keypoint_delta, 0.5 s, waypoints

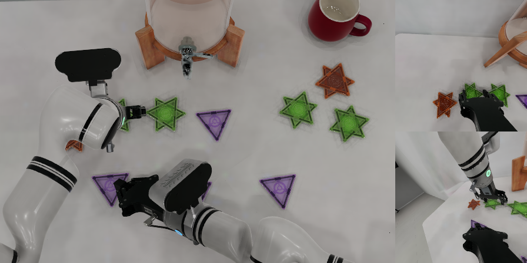R -139 876 135, -74 56 38, 64 41 65, 0. L -150 906 280, -2 95 31, 100 0 8, 62. Camera 928, 0 97 26, 100 0 0

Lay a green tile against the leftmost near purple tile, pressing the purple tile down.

R491507495493492494491493495 L500500500491500500509499501
